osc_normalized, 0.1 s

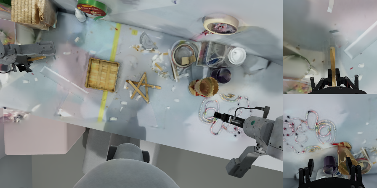R 245 -285 195, -2 -1 -100, 7 100 -2, 70. L 300 441 35, -1 0 -100, -91 -42 1, 8. Camera 300 60 848, -5 -8 -100, 20 -98 6

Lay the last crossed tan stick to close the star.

[0.000, 0.000, 0.000, 0.000, 0.000, 0.000, -1.00, -0.009, -0.146, 0.082, -0.003, 0.000, -0.124, 0.83]
